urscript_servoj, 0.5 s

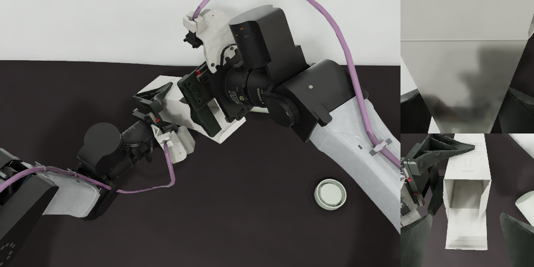R joints 34 97 95 -44 -10 -7, 353 -44 230, 47 53 -71, 72 -69 -4, 85. L joints -33 114 42 74 15 44, 411 17 119, 66 -75 2, -52 -48 -70, 68. Camera 5 -3 849, 42 -3 -91, -1 -100 3
servoj([0.5899, 1.6928, 1.6624, -0.7705, -0.1782, -0.1296]) # right
rq_move(5) # right
servoj([-0.5811, 1.9932, 0.7305, 1.2877, 0.2674, 0.7728]) # left
rq_move(56) # left

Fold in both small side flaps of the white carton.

servoj([0.5645, 1.7724, 1.6593, -0.7262, -0.2913, -0.1554]) # right
rq_move(32) # right
rq_move(71) # left
